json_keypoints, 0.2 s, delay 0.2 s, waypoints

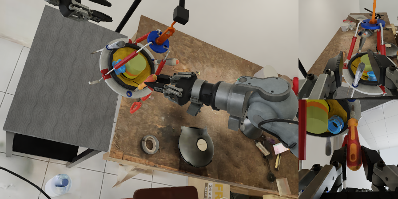R 409 -15 354, 29 66 -69, -89 45 5, 22. L 518 140 411, 25 -92 -29, -97 -25 -1, 36. Camera 82 235 926, 40 -37 -84, 11 -89 44
{"right": {"points": [374.0, -94.3, 436.9, 427.5, -24.2, 352.9, 390.1, -5.5, 355.1]}, "left": {"points": [488.2, 250.6, 446.3, 490.7, 132.6, 411.0, 544.7, 146.7, 411.7]}}

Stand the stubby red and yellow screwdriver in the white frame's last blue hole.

{"right": {"points": [372.9, -89.6, 434.7, 417.1, -15.3, 350.8, 399.1, -6.7, 351.3]}, "left": {"points": [488.7, 250.8, 445.4, 490.8, 132.7, 410.1, 545.4, 146.9, 410.8]}}
